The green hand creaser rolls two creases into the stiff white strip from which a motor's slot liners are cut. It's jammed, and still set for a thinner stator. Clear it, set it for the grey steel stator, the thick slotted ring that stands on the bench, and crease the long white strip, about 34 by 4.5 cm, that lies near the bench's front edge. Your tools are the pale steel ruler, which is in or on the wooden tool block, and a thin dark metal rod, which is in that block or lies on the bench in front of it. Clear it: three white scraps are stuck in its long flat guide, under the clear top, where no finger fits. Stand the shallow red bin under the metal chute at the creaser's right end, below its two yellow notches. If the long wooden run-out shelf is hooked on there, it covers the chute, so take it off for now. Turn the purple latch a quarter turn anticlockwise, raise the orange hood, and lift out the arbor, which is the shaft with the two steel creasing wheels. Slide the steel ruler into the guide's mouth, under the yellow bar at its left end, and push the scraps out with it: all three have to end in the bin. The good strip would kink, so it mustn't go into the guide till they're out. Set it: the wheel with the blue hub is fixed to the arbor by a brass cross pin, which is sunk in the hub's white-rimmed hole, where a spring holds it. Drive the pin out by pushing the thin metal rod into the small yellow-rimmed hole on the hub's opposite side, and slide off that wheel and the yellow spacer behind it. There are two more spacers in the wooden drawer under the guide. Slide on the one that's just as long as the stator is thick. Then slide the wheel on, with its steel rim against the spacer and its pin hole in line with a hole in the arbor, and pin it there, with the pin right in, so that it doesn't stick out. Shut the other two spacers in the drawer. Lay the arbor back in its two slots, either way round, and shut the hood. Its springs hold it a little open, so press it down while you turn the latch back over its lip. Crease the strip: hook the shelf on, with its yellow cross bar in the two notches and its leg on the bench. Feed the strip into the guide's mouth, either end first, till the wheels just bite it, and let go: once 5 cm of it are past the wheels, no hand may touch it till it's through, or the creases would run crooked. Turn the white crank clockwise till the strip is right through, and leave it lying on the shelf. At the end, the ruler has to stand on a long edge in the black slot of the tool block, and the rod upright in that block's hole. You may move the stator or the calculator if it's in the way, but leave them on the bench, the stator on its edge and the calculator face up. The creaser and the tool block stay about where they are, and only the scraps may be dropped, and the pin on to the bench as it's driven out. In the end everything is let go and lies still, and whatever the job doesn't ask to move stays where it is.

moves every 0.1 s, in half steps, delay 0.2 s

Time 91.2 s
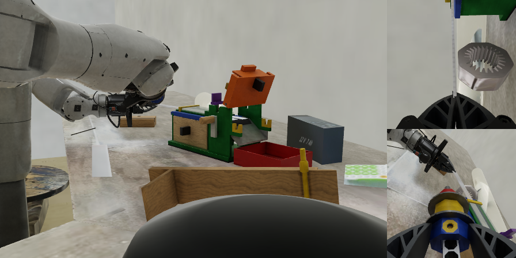C511 R477531508498531595578441521036e438497379 L472548599598500518500600500003e341508603

L520498477500500500497
L517498479502500502497
L517498479504500504497
L518498477
L520500477
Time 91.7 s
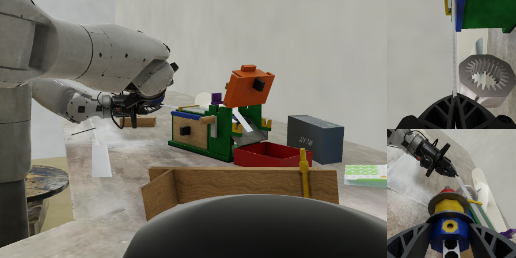C511 R477531508498531595578441521036e438497379 L477548593598500518500600501003e341516600

L520500477
L520498477
L520498477
L520498477
L517500481500502502497
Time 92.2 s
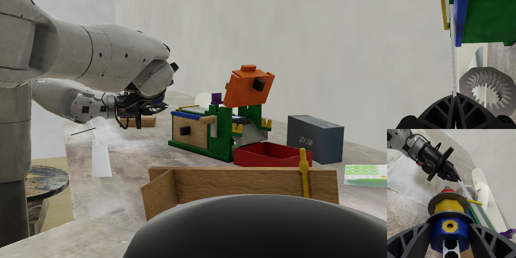C511 R477531508498531595578441521036e438497379 L481548588598501518499600502003e344523598

L517498481
L519498479
L520498475
L520498475
L520498477
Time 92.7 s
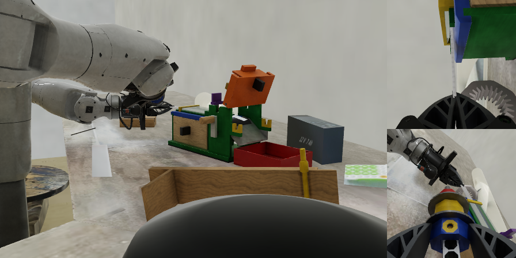C511 R477531508498531595578441521036e438497379 L486548583598502517498600502003e348528597

L520498477
L523498478
L519498483
L502498500
L487498515
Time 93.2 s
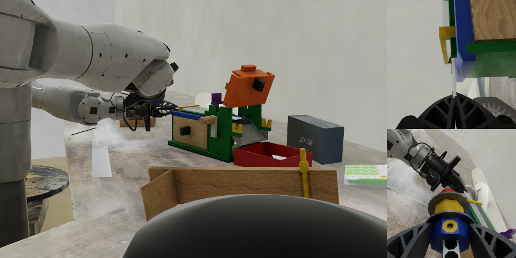C511 R477531508498531595578441521036e438497379 L490548577598502517498600502003e352533595

L482498523
L482500525504500502497
L482500525
L482498525
L480498525498500498497
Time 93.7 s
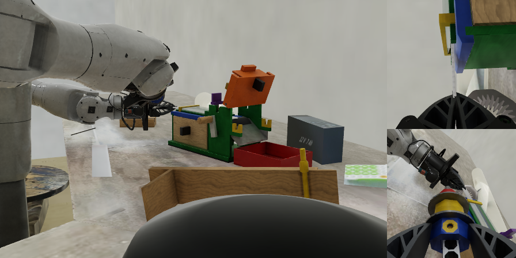C511 R477531508498531595578441521036e438497379 L487548580598502517498600502003e349530596

L482500523
L482500523
L482500525
L480500525
L482500523
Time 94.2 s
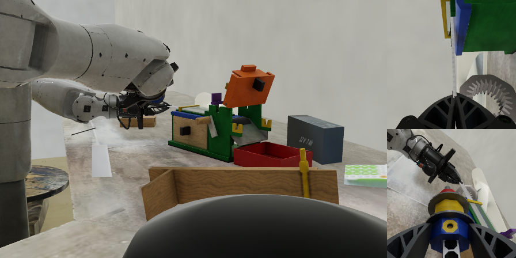C511 R477531508498531595578441521036e438497379 L483548586599501517498600501003e345523598

L482500523
L482500523
L480500525504500502497
L482500525
L482502525
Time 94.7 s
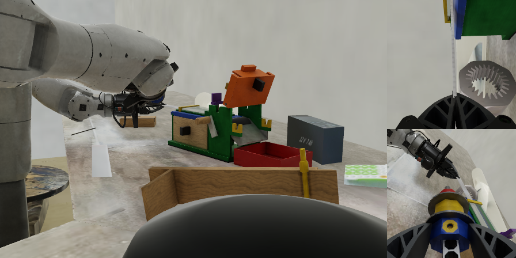C511 R477531508498531595578441521036e438497379 L478548592599501517498600501003e342515601

L482502525
L482502527
L482504527
L480504527
L480504525
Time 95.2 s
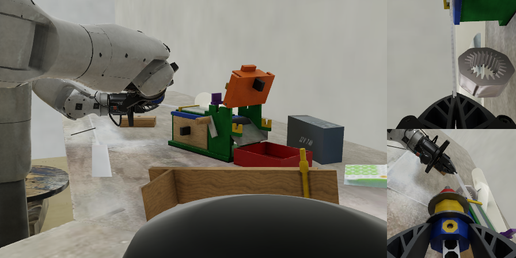C511 R477531508498531595578441521036e438497379 L473548597599501517498600502003e343505604

L482506523
L482506523
L482504523500500500497
L479506521
L480506523
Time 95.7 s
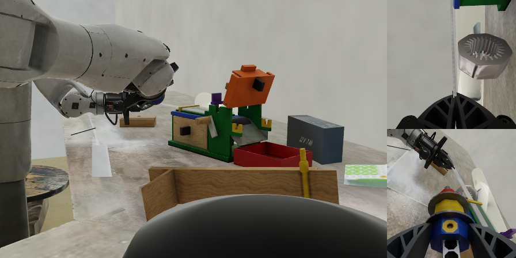C511 R477531508498531595578441521036e438497379 L468547604598501518499600502003e348493607

L482504523
L482502525
L482502525
L482500525502500504497
L482500525
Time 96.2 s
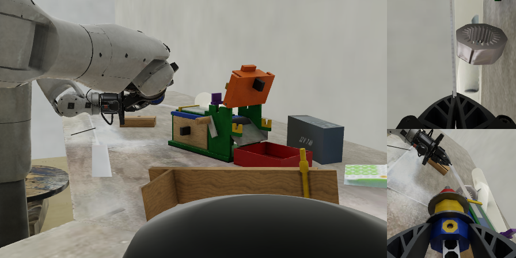C511 R477531508498531595578441521036e438497379 L463548609598501517499600501003e353483609

L482500525
L482502525
L482502525
L482502525
L480502525504500502497
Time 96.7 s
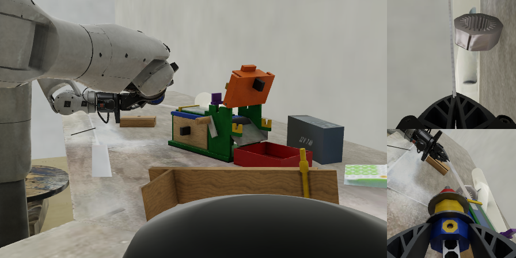C511 R477531508498531595578441521036e438497379 L459548615599502517498600502003e357477608

L482500525
L484502523
L485502521
L485502519
L480470527500500500497
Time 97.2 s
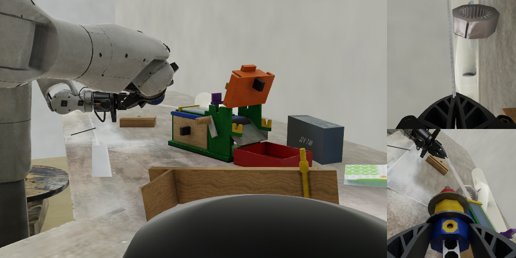C511 R477531508498531595578441521036e438497379 L455548620599502517497600503003e358473608

L474440534
L487450521
L498480506
L502496500
hold
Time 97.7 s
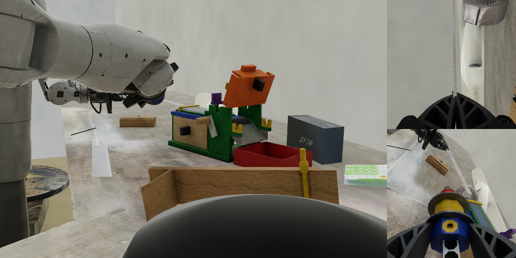C511 R477531508498531595578441521036e438497379 L450542625599503517497600503003e362465606

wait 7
L500500504498498500497e498500500
L503498516496492502497e498496498
L508498532494484506497e498488494
L509498545493478511497e497480490
L510494553489474511497e495474488
L506492554483470513497e491470485
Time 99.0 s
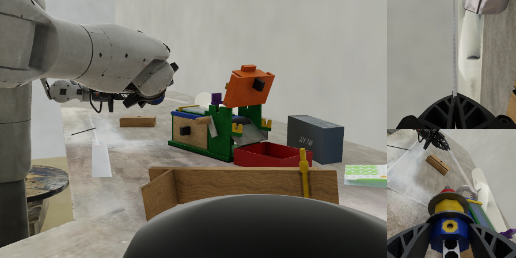C511 R477531508498531595578441521036e438497379 L451542630597507525493600499003e361463605

L501494552477468514497e487466481
L495494544473468514497e484464477
L488496533469468512497e482464475
L485496517467470510497e480464473
L482500501462474509497e478466471
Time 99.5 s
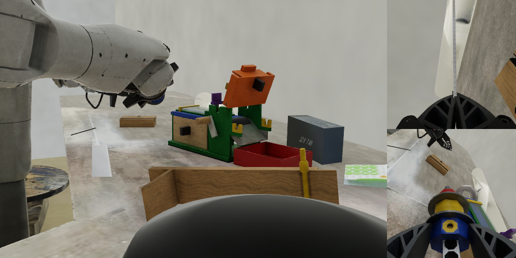C511 R477531508498531595578441521036e438497379 L450543644583528548484595474003e358456600

L483498485460476507497e476468470
L484498473460480505497e474470470
L489496463462484503497e474476472
L491494460466488502497e476480476
L495494460472490500497e480484477
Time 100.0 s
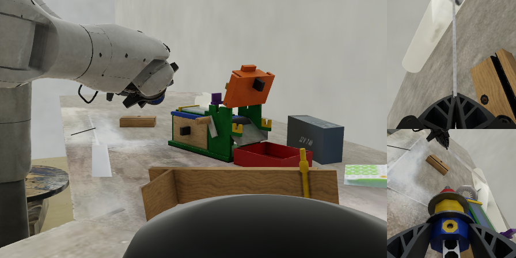C511 R477531508498531595578441521036e438497379 L445546641569553550487577438003e353448594

L498492470480492499497e485488483
L499496480488498501497e491492489
L500496494e496496494
hold
hold
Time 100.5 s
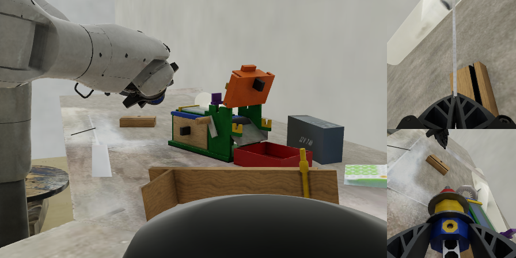C511 R477531508498531595578441521036e438497379 L444545633565562543491563423003e349445590

hold
L496502500
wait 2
L496502504498498500497e496502500
L487510513492496505497e490508503
L472520528485494509497e480516505
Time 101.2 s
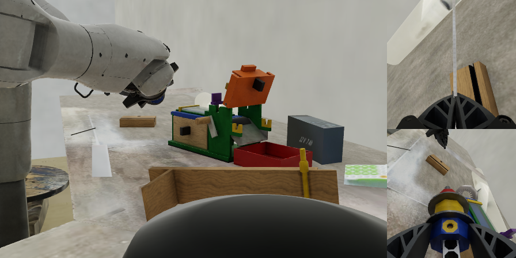C511 R477531508498531595578441521036e438497379 L444545633565563543491563423003e348445590

L460528537479490509497e472524506
L451534539473488510497e466530508
L444538532467488510497e465536510
L442536526463486511497e465540510
L445532514458486507497e467542510
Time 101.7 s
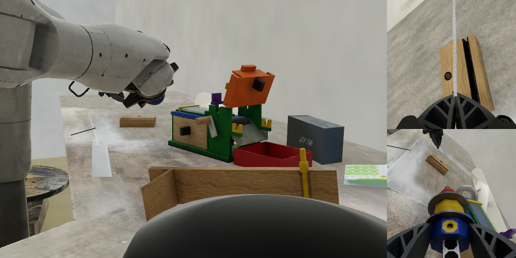C511 R477531508498531595578441521036e438497379 L434553639556576533491546411003e343450591

L454526501458488505497e473542510
L460522495460490503497e479538511
L471514490466494500497e483534509
L477510491474494500497e488526507
L490504495484496499497e492516505
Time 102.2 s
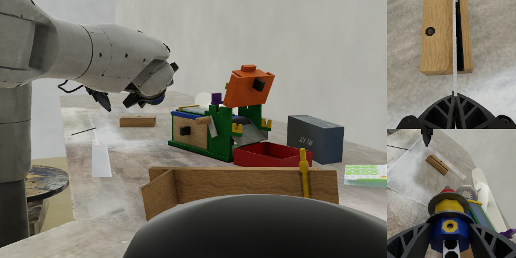C511 R477531508498531595578441521036e438497379 L421561639549587507497510401003e336459594

L496502498494498500497e498508502
hold
hold
hold
hold
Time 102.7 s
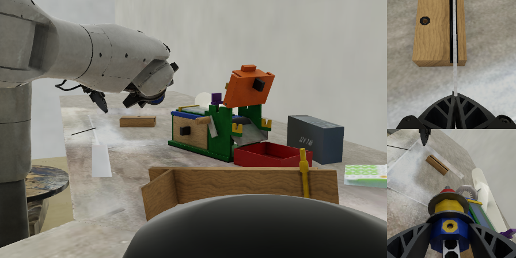C511 R477531508498531595578441521036e438497379 L419562638549587500499500400003e335463595

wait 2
L500510500
L500520500
L500526500
L500526502
L500524502
L498518500
L498508500500500498522
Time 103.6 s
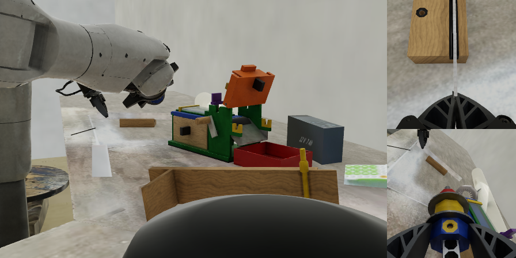C511 R477531508498531595578441521036e438497379 L419567638548587500499500400003e335464596

L498502500500500498522
L498500502500500500516
hold
hold
hold
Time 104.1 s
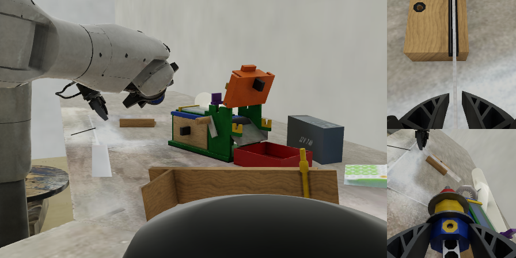C511 R477531508498531595578441521036e438497379 L419568638549587500499500400024e335465596

hold
L490462501
L480426499
L488440505
L496478504
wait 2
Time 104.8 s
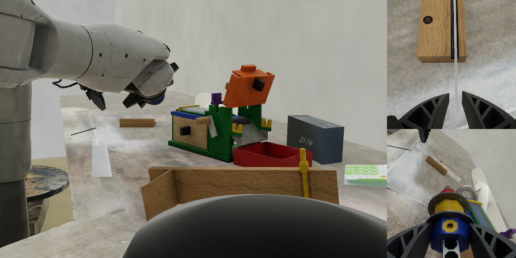C511 R477531508498531595578441521036e438497379 L416559638549587500499500400024e334460592

hold
R505520492497504512490e500500500
R516568473493514539490e500500500
R522626446486526567490e502498500
R519658427481532581490e504496502
R509652423483530573490e504496502
R500606442487522547490e502500502
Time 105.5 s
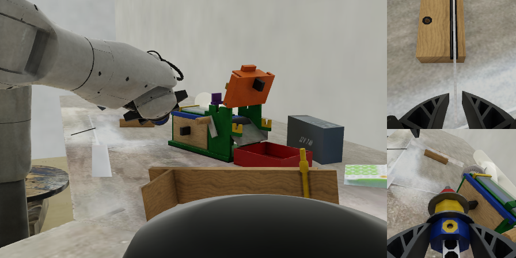C511 R480547501499536593595472512036e438497379 L416559638549587500499500400024e333460592

R496546472493508520490e498502500
R498508494
hold
hold
hold
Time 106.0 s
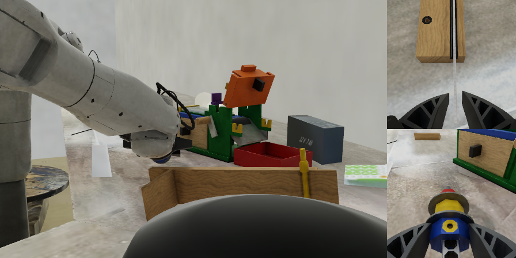C511 R480564491499543590600501501036e439497379 L416559638549587500499500400024e334460592

hold
L502500502502502500500e502500500
L504500504508510501500e506496502
L508500505516522503500e510492503
L512500505522534503500e516488503
L514500501526544504500e522484505
L514504493529552508500e526482506
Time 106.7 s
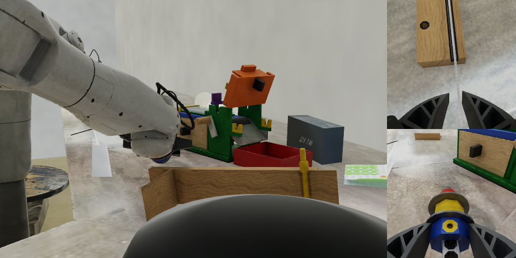C511 R480564492499543590600501501036e439497379 L418558639549587501488508401024e335459593

L515508483529562510500e531482508
L514512471527570510500e535482508
L508518463525576514500e539482509
L497526454521580519500e541484509
L487530449515582521500e543488511
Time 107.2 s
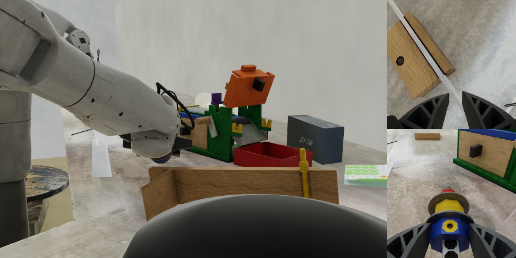C511 R480564492499543590600501501036e439497379 L422559635543590498437529428024e342455594

L474534448512580523500e543490511
L465534452508576524500e543492511
L457532457504572526500e541494509
L452528467504566526500e537498510
L454522477502556524500e533500508
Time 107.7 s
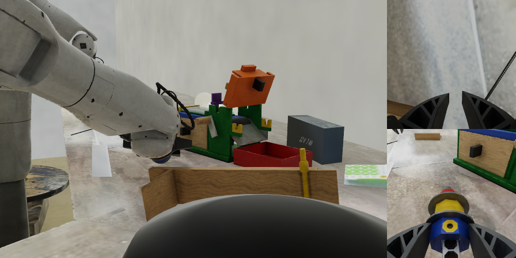C511 R480564492499543590600501501036e439497379 L417566622520597485402519493024e352452597

L461516483501546520500e526500506
L471512490501534516500e520500505
L484508493501520510500e514502503
L494504498500508504500e506500502
hold
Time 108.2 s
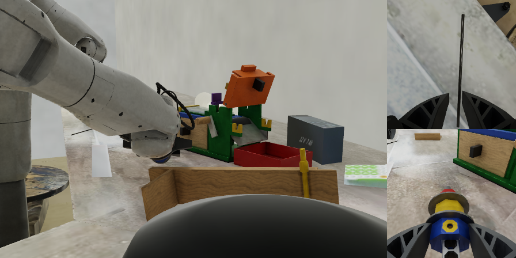C511 R480564492499543590600501501036e439497379 L407571617495599484406501535024e358452598

hold
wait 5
L500502500500500500495
L498504498500500500495
L498506496
L496508494
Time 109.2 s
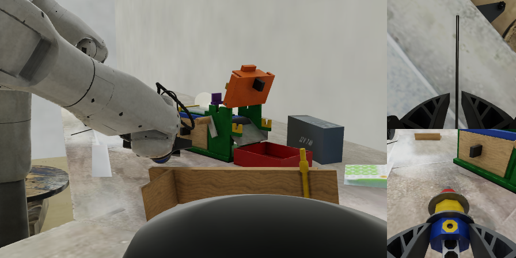C511 R480564492499543590600501501036e439497379 L406571617494598484407500537021e359452599

L496508494
L496508494
L496508494
L496508494
L498506494500502500500
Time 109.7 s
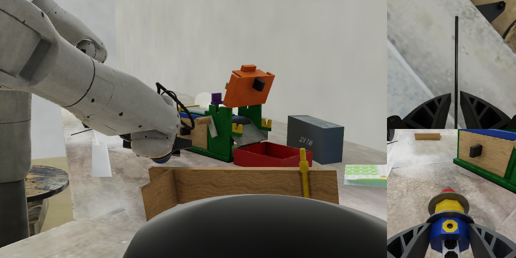C511 R480564492499543590600501501036e439497379 L406573616494598484407500537020e359452599

L498506494
L498506494
L498506496
L498506498
L500506498
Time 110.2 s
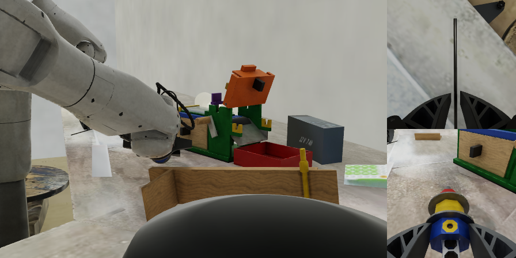C511 R480564492499543590600501501036e439497379 L405574615493598484408500538020e359453599

L498506498
L500506500
L500506500
L500506500
L500500500
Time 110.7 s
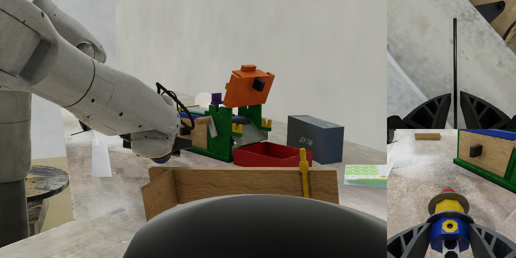C511 R480564492499543590600501501036e439497379 L405575615493598484408500538020e358454600

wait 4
L498502500
L496506500
L498504500500500500480
L498504500500500500480
L494504500500500502492
L494504500
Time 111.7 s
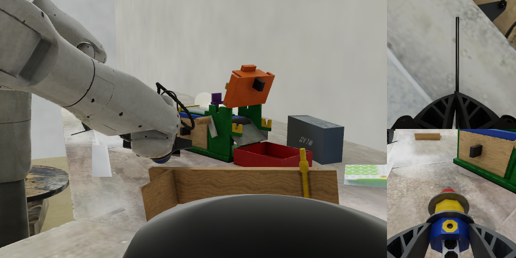C511 R480564492499543590600501501036e439497379 L406575615494599484408501538005e358454600

L494504500
L494504500
L494462500
L494418500
L502436506
L502478506
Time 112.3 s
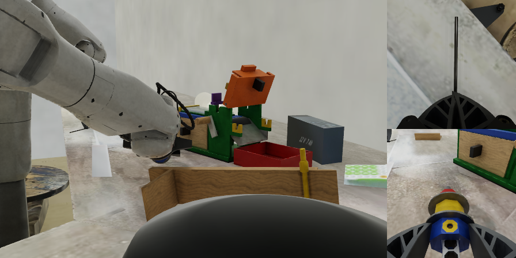C511 R480564492499543590600501501036e439497379 L405570614493598483408500538002e358452598

hold
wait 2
L505504492498500496498e492504503
L522514476495504486498e476516508
L551528450492508470498e459534515
L583530416487514457498e447552520
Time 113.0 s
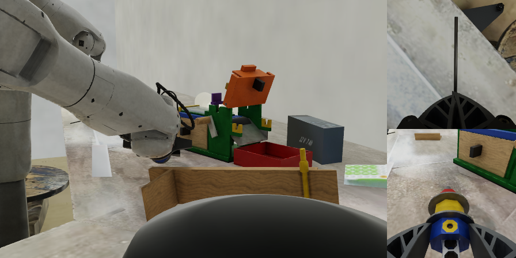C511 R480564492499543590600501501036e439497379 L406565614495598483408502539002e356449595

L615520384480520445498e444570526
L643496354478528433498e448586528
L655464325477534425498e458596527
L651424303475538420498e472600526
L633388295475542420498e488598525
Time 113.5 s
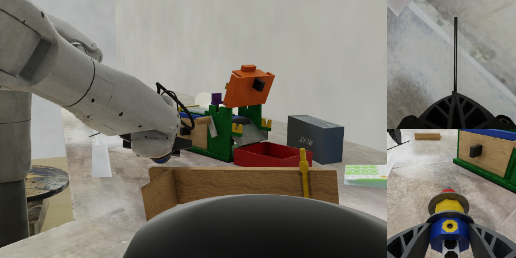C511 R480564492499543590600501501036e439497379 L432569588535588468427547551002e346463600

L603368301477542423498e503590522
L566366325479540433498e515576519
L533388363485532449498e517556513
L514426417492520468498e513534507
L504468464497508486498e506514504
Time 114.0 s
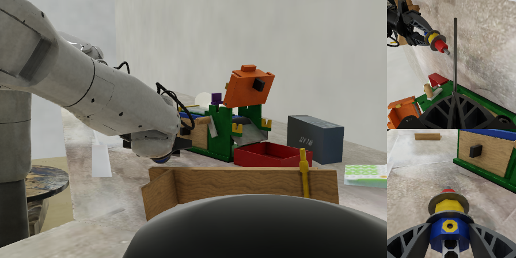C511 R480564492499543590600501501036e439497379 L458541542562546437490585552002e344484606

L503490492
hold
hold
hold
L504500500e504506502
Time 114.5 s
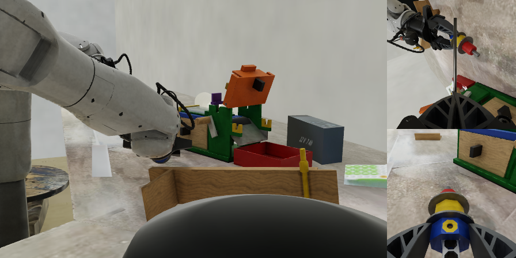C511 R480564492499543590600501501036e439497379 L459535534563538432502586550002e345488607

L516500501502500494498e508518503
L532498500503500484498e518532507
L548494495504500476498e531544510
L557492486508502469498e543552511
L564490472510506465498e559556512
L567488455513512461498e575554511
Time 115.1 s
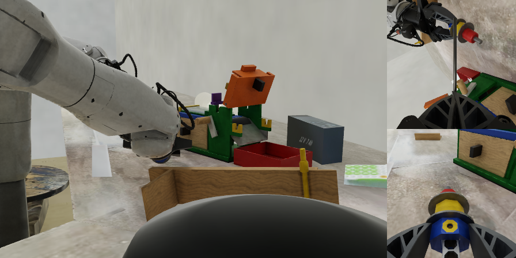C511 R480564492499543590600501501036e439497379 L466535534568532434513583554002e350495608

L566482437517516457498e591548508
L559480418521520454498e600536503
L547482401525526452498e610522499
L533486392527530452498e614506492
L519492389529534454498e611492487
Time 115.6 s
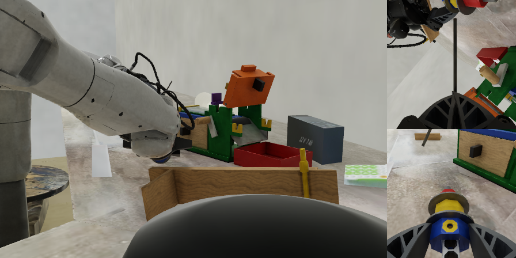C511 R480564492499543590600501501036e439497379 L482533520568518429548562562002e370506609

L505500391531536454498e607480481
L493506400531536456498e597472477
L484514415530534464498e581466477
L482516435524528470498e565468478
L485516455518522477498e547472483
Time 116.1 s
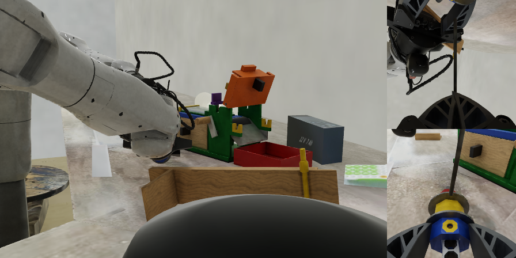C511 R480564492499543590600501501036e439497379 L484533494551514415582520553002e395503606

L488512473511514487498e527482488
L495504490506506496498e512492495
L500500498
hold
hold
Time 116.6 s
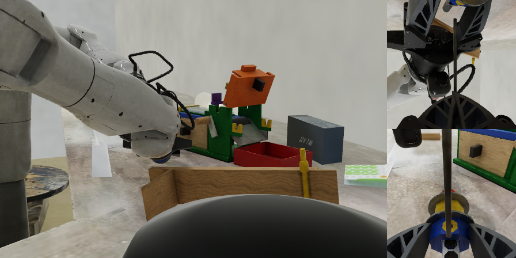C511 R480564492499543590600501501036e439497379 L481536486542518411590502543002e404499603

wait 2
L500500502
L498502504
L501502508
L501502508
L501504510
L499504508
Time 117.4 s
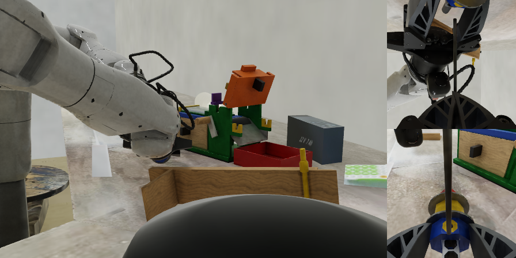C511 R480564492499543590600501501036e439497379 L481536487541518411591502542002e404498603

L499506510
L499504508
L501506508
L499506508
L499506510
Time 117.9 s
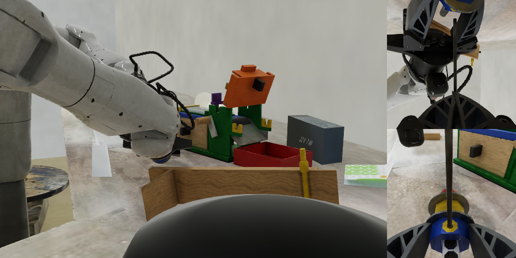C511 R480564492499543590600501501036e439497379 L481537489541518411591502542002e403498604

L499504508
L500506504
L498508502
L498508500
L498508500
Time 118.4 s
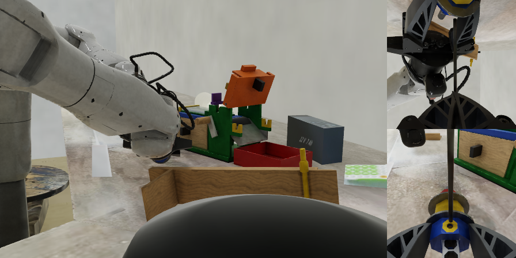C511 R480564492499543590600501501036e439497379 L481537490542518411590502543002e402498604

L498508500
L498510500
L500510500
L500510500
L498510500
